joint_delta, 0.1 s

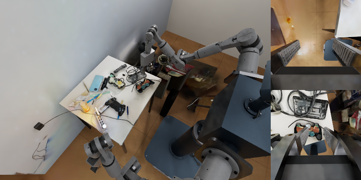R joints -42 101 107 -87 -2 130 25, 503 -207 131, -1 0 -100, -29 -96 0, 40. L joints 42 91 -99 -107 -22 150 -28, 380 440 132, 0 1 -100, 0 -100 -1, 81. Camera 204 408 989, 28 -43 -86, -84 -55 0

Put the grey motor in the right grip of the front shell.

R513510467555525455563502 L497500501503500499499500
